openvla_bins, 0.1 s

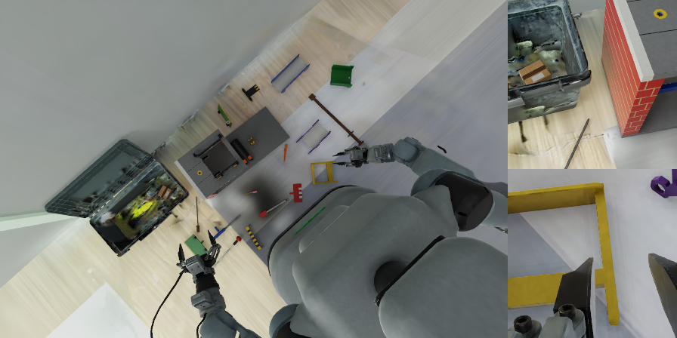R 367 -43 1214, -71 9 70, -6 -100 6, 32. L -199 226 894, -36 -70 62, 90 -45 1, 101. Camera 1283, 0 -6 -100

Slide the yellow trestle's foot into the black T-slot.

128 129 130 128 128 127 77 128 128 128 128 128 128 255
